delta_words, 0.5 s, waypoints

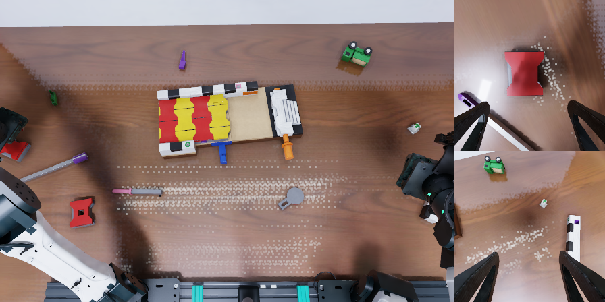R 368 590 191, 24 70 67, 94 0 -34, 62. L -561 724 302, -26 96 13, 39 -2 92, 84. Camera 794, -2 93 35, 100 2 0

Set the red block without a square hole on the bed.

R right 0 tipaway 0 close 1 L left 4 down 36 near 3 tipnear 1 tipright 1 close 1
